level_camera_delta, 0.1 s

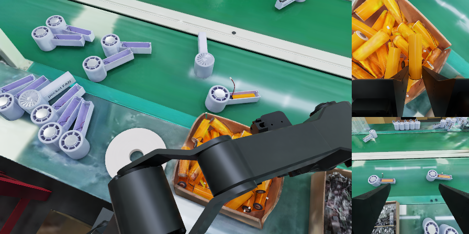R 575 335 82, 29 66 69, 92 2 -40, 86. L 191 515 162, -8 97 22, 95 2 30, 22. Camera 614, 0 88 47, 100 0 0

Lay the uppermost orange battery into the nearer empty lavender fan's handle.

R500500500 L499500500500500501491
